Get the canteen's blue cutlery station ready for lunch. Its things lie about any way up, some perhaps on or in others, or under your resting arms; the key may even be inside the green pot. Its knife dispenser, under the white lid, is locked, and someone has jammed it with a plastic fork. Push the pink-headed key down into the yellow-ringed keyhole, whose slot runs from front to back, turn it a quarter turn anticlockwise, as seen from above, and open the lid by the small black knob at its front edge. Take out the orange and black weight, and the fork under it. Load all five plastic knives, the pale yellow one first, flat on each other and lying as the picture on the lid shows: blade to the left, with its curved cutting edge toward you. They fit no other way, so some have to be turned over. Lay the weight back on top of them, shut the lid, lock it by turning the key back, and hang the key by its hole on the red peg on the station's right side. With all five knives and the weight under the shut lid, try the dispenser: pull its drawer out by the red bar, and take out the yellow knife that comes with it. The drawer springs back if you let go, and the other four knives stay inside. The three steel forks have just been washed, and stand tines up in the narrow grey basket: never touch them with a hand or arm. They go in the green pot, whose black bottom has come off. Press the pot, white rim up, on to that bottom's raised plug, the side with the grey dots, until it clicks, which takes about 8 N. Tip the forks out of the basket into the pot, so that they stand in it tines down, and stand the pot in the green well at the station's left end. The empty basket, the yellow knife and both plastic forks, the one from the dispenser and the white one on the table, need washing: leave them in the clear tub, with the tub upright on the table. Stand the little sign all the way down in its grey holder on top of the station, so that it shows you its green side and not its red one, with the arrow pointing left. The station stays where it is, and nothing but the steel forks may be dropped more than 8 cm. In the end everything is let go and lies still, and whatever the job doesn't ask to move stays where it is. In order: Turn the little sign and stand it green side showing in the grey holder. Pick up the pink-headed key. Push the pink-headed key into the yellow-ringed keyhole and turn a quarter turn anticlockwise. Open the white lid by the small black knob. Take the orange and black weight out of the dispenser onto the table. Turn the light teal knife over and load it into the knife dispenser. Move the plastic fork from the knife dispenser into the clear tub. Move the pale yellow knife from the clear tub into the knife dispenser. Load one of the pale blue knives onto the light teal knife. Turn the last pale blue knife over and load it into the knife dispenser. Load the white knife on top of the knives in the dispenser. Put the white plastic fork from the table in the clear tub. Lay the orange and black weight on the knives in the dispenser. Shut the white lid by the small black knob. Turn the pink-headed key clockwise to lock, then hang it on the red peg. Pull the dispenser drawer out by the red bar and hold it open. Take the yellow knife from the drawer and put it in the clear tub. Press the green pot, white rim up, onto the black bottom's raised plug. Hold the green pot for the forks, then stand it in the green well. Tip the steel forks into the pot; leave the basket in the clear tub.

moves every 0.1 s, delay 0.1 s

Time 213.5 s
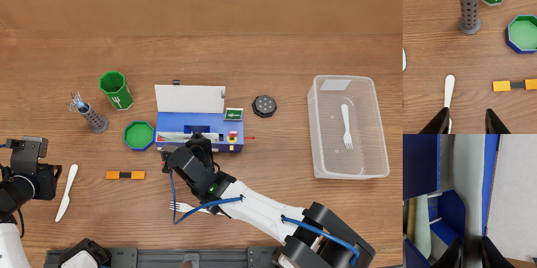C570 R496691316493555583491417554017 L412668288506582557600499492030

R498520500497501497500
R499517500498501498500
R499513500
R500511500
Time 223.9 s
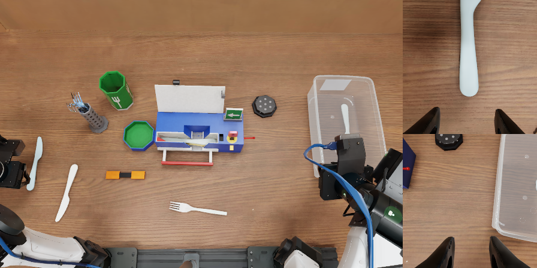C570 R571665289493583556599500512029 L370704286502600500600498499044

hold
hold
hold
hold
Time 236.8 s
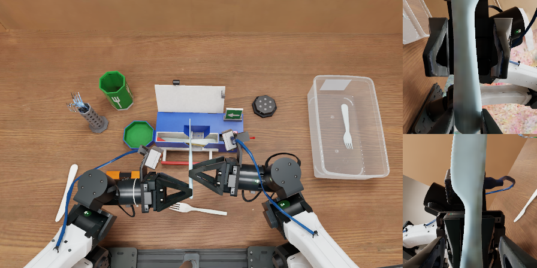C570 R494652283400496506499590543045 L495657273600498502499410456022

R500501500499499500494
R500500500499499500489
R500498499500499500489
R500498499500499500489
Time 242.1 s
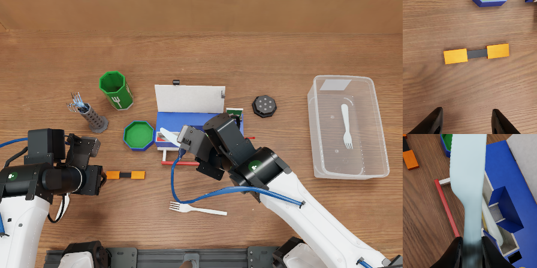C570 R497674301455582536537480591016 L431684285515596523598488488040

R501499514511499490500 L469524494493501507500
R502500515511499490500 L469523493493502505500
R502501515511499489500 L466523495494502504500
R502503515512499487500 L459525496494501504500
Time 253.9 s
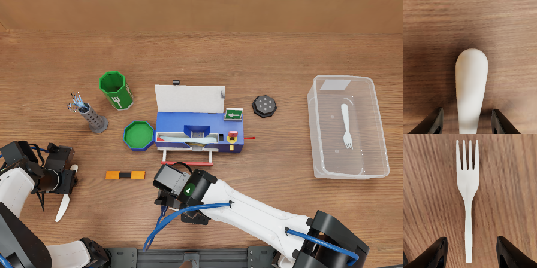C570 R496700269498600499512502599040 L399717288503598518599498489040

R508507496 L501503496
R505504498 L501503495
R502501499 L501503496
L502503496
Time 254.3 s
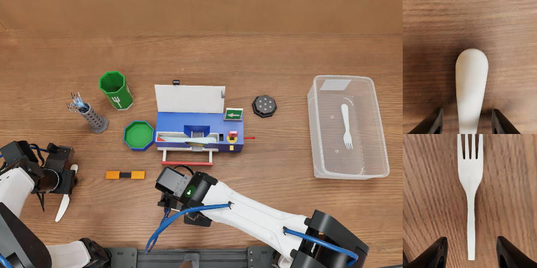C570 R498702268501600498513502599040 L399717288503598518599498489040

L502503496
L501503496
L501503496
L501503496
L501503496
R499498501 L501503496
R499498501 L502503496
R499498501 L502503496
L501503496499500500494
L501503495498500500494
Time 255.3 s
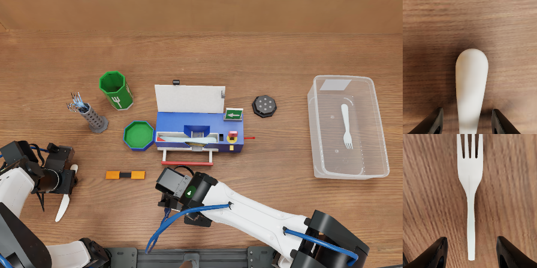C570 R498702268501600499513501599040 L399718289504598518599498489038

L501503496498500500489
L501503496498500500489
L500503496498500501489
L499503496498500501489
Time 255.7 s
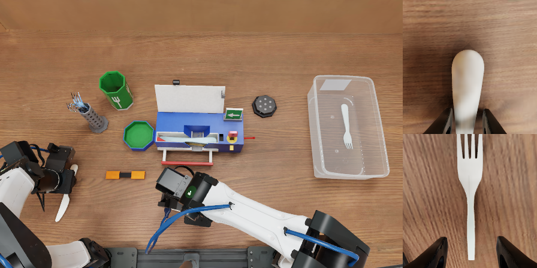C570 R498702268501600499513501599040 L400718289505598518599497489024

L499503495498500501489
L498503495498500501490
L499503495498500501491
L499503496498500501494
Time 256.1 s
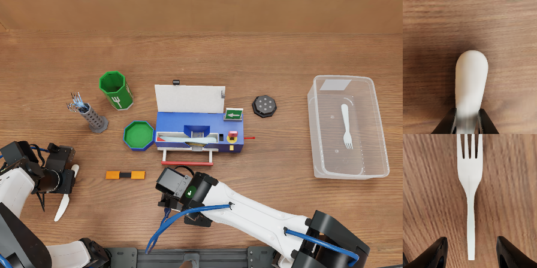C570 R498702268501600499513501599041 L400717289505598518599497489018

L499503496498500501504
R499511500 L499503496
R499520500 L499503496
R503522497 L499503496
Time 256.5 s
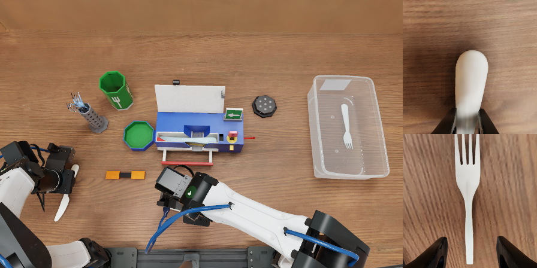C570 R496703269498600500513500599041 L400717289505598518599497489018

R508524495498500495500 L499503496
R507525495497500495500 L499503496
R507526495497500495500 L499503496
R508523494497500495500 L499503496
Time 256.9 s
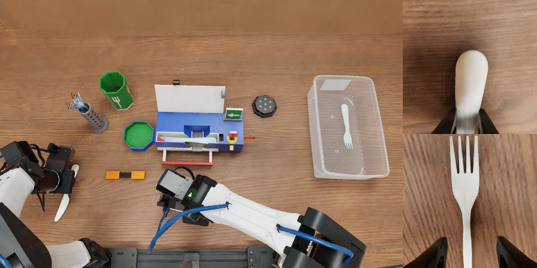C570 R496707270496600501513499599041 L400717289505598518599497489018

R508520494498500495500 L499503496
R507519495498500495500 L499503496
R507519495498500495500 L499503496
R508520494497500495500 L499503496
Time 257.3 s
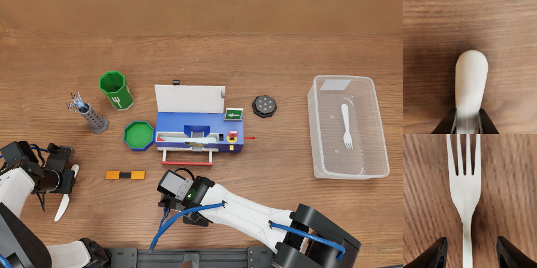C570 R496711270497600501513499599041 L400717289505598518599497489018

R508519494497500495500 L499503496
R508516494498500495500 L499503496
R507513494498500496500 L499503496
R507511495498500496500 L499503496
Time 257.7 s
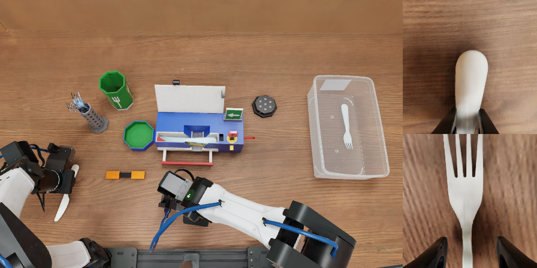C570 R496713270497600501513500599041 L400717289505598518599497489018

R507510495498500496500 L499503496
R507510495498500496500 L499503496
R507510495498500496500 L499503496
R506509495498500497500 L499503496
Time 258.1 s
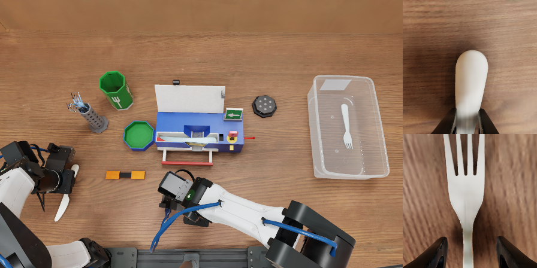C570 R497714269498600500513500599041 L400717289505598518599497489018

R503505497 L499503496
R501502498 L499503496
L499503496
L499503496
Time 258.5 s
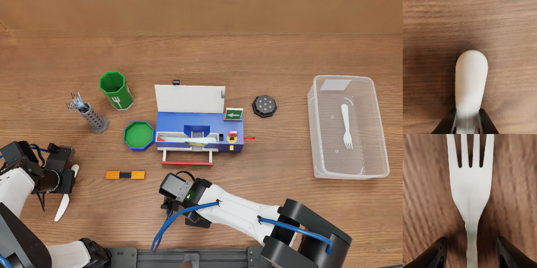C570 R498716268500600499513501599041 L400717289505598518599497489018

L499503496
L499503496
R500501499500500499494 L499503496
R500501499500500499494 L499503496
R500501500500500500489 L499503496
R501501501500500500489 L499503496
R501501502500500499489 L499503496
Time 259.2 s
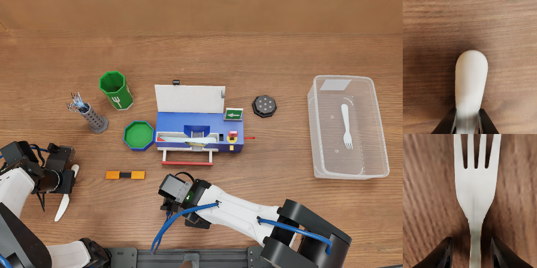C570 R497716268500600499512501599029 L400717289505598518599497489018

R501501502500500499489 L499503496
R501501503501500499489 L499503496
R501501503501500499490 L499503496
R502501503501500499492 L499503496
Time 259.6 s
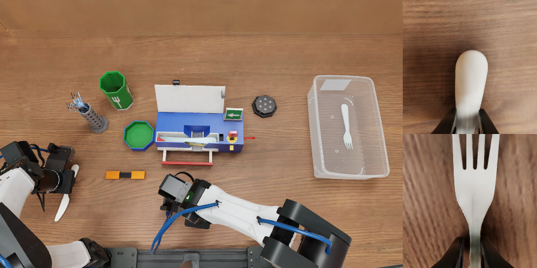C570 R497716268500600498512502599013 L400717289505598518599497489018

R502501502501500499494 L499503496
R501501502501500499495 L499503496
R501501502501501499495 L499503496
R502501502501501499495 L499503496
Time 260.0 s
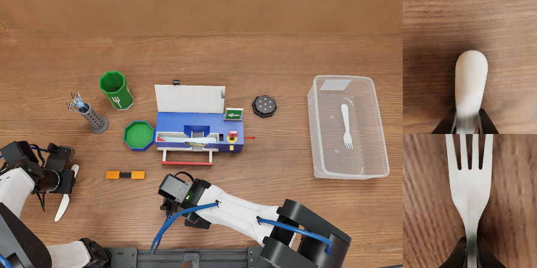C570 R497716268500600498512502599009 L400717289505598518599497489018

R502485503501501500504 L499488498
R503470503 L499473500499501502500
R510456508501504501500 L508462507504504504500
R508444517503507507500 L513454522512507507500
R510445522504509510500 L521455530516510507500
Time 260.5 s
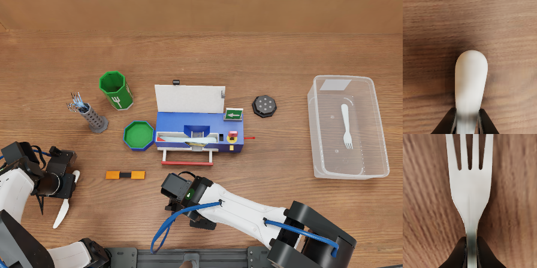C570 R504710267509600496515503599009 L402714284505599512599497487018

R514452521504509509500 L526462527516511506500
R518459518503509507500 L529468523515511505500
R509468513503505507500 L522477516511507503500
R510469514504505508500 L524482513510507502500
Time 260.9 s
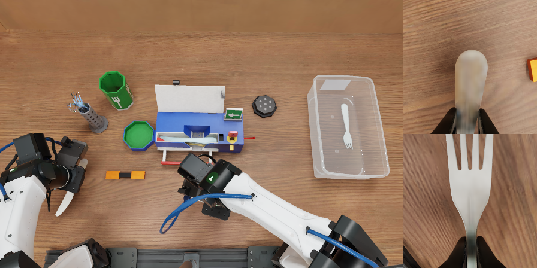C570 R512699273507600496528502596009 L410705291499597524596508473018

R516467515503506507500 L528483513510508503500
R523463518503509507500 L535479515512510503500
R512469515504505508500 L524481512510506502500
R513472515505505507500 L524483511510506502500
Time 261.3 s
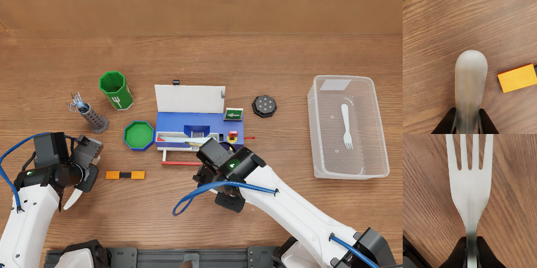C570 R520693277506600496538502592009 L419702294498595531592514463018

R520473515504506506500 L528484512510508502500
R526469519504508506500 L534481513511510503500
R516473515505505506500 L524483511509506501500
R516475515505504506500 L524484510509506501500
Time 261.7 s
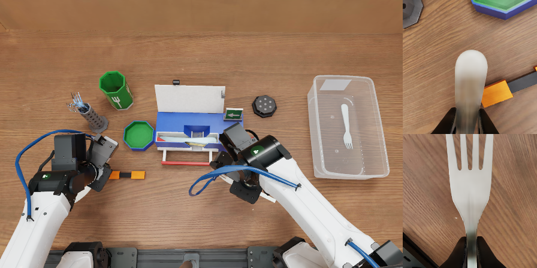C570 R530688282505600495548502588009 L428699296497593538586521454018

R523476515505506506500 L528484511510507502500
R529473519505509506500 L535482513512510503500
R518476515505505505500 L524484510510506501500
R518478515506504505500 L523484509509506501500
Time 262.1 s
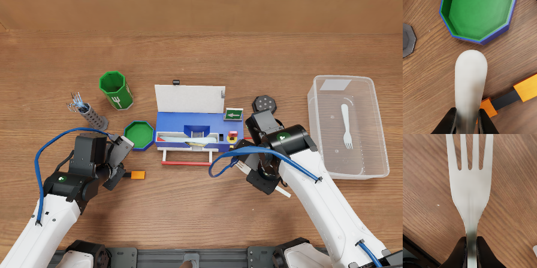C570 R540685287504600495558502581009 L437697299497589545580529447018

R524480516505506504500 L527483510510508502500
R531479519504509504500 L535482511511510502500
R520482515504505504500 L525485509508507501500
R520484515504505504500 L524486509508506501500
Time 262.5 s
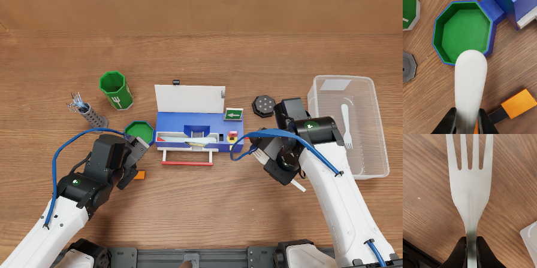C570 R550681291503600496567501574009 L445695302499585552572537441018

R524483516504506503500 L528485511509508502500
R531482520504509503500 L536483512510510503500
R520484515504505503500 L525485510507507501500
R521486515504505503500 L526482512508507501500
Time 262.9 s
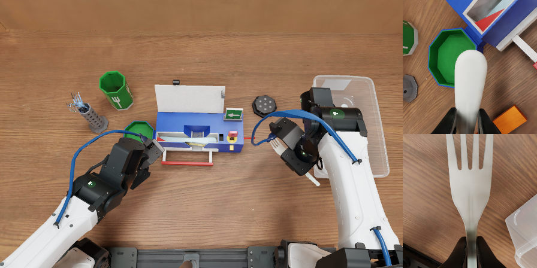C570 R560679296503600496575501566009 L454694303500582557564544437018

R526485517504507503500 L532477516511509501500
R533485521504510503500 L540476517512512502500
R521487515504506503500 L530476515510509501500
R521488515504506502500 L530476514509509501500
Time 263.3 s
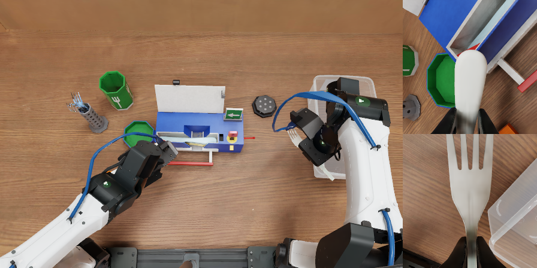C570 R570679301502600495582501558009 L462694305502578563556551435018

R526488518505508502500 L534475515510511502500
R534489522505511502500 L542474517512514502500
R522490516504507502500 L532476514509510501500
R522493516505507502500 L531477513509510502500
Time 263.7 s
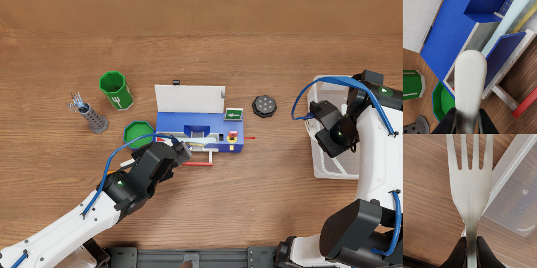C570 R580679305502600495588501548009 L470692308505573568546558433018

R526494518505508501500 L536476515510512502500
R534496520505511501500 L543476516511514502500
R523495517505508501500 L533478512509511501500
R523497518506508501500 L533479511509511502500
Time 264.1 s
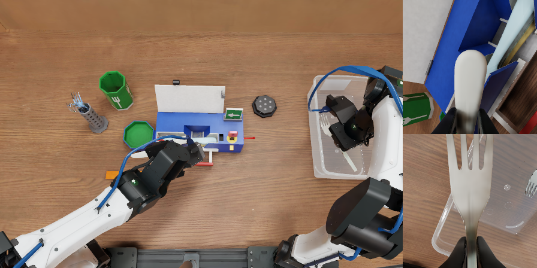C570 R590681309501600494592502539009 L479691311509569572536565433018

R526499520506510501500 L537479513510512502500
R534504523506512501500 L543479514510514503500
R523501518505509501500 L533480511508511502500
R517507516505508501500 L535481511509512502500
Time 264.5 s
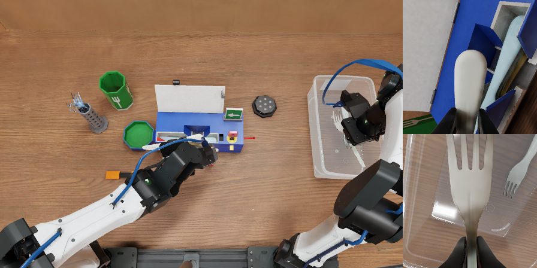C570 R599685313500600493595502530009 L487690314514564575526571435018

R516513517506507500500 L541481513511514503500
R514513515506506500500 L540483512509513503500
R507521508504505501500 L525492509506510502500
R500527504503503502500 L514498509505507499500
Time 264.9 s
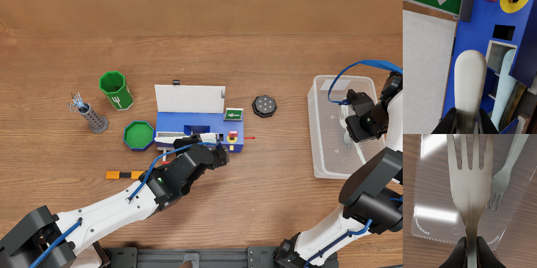C570 R605691317501600496597500525009 L495690316519560578516576438018

R496529499501502503500 L508501507503505499500
R495530498500501504500 L505506501500504501500
R495526499501501503500 L504503501499504500500
R496522499501501503500 L506496502500503498500
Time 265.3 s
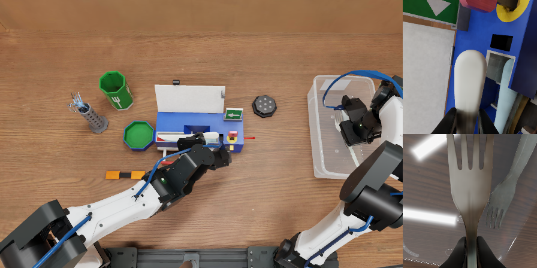C570 R606702318502600498597498523009 L497692318521557580513579440018

R495518499501501503500 L506495502500503498500
R496509500502501503500 L505495502500503498500
R496507500502501503500 L505495502500503498500
R497506501502501502500 L505495502500502498500
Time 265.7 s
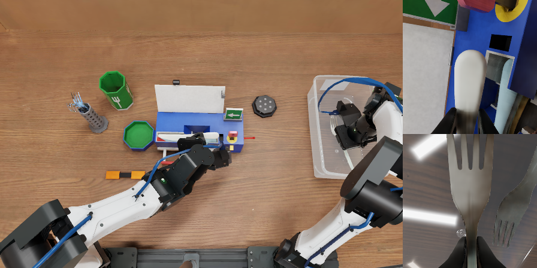C570 R606709318502600497597499523009 L497692318521557580512579440018

R497507501502501503500 L504495501
R496508500501501503500 L504495502
R496507501502501503500 L503495502
R496507501502501503500 L502495502
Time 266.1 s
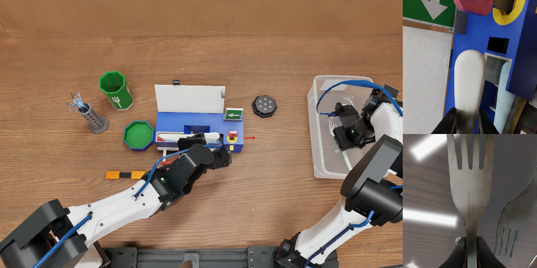C570 R606712318502600497597499523009 L498692318523557579511579440018

R496506501502501503500 L502494502
R496504501502501503500 L502494502
R496501501502501503500 L502494502
R496499501502501503500 L502495502
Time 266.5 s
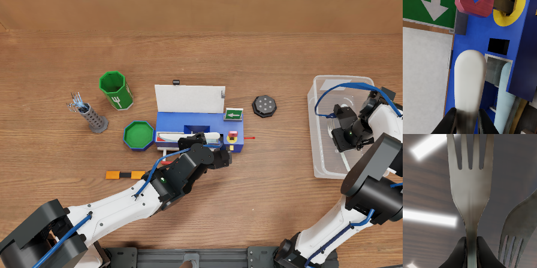C570 R606714318502600497597499523009 L498692318523557579512579440018

R497498501502501502500 L501497501
R497498501502501503500
R497498501502501503500
R497498501502501502500
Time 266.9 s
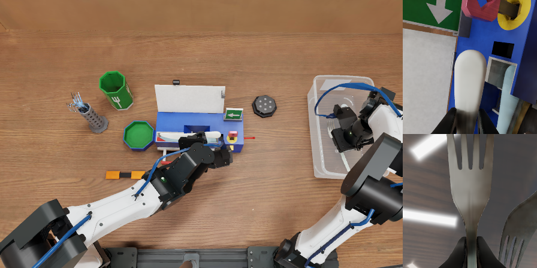C570 R606714318502600497597499523009 L499691318524556579512579440018

R496498502
R497498502
R497498502
R498498501
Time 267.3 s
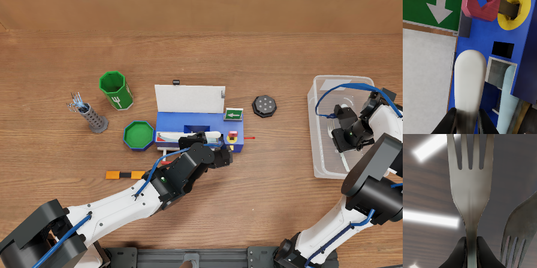C570 R605714318500600498598500522009 L499691318524556579512579440018

R498498501
R499498501
R499498500
R500498500
